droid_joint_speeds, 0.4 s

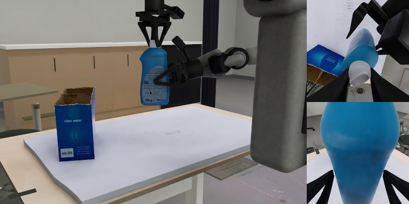R joints -15 59 -47 -133 36 8 0, 413 18 212, 56 79 -26, 82 -58 0, 77. L joints -88 29 -70 -106 17 73 -72, 417 25 321, 0 0 -100, -99 -11 0, 32. Camera -319 560 345, 79 -57 -22, -58 -81 0

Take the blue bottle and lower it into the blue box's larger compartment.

[0.09, 0.75, 0.04, -0.34, 0.16, -0.42, -0.02, 0.14, -0.19, 0.35, -0.04, 0.08, -0.20, -0.92, -0.39, 1.00]
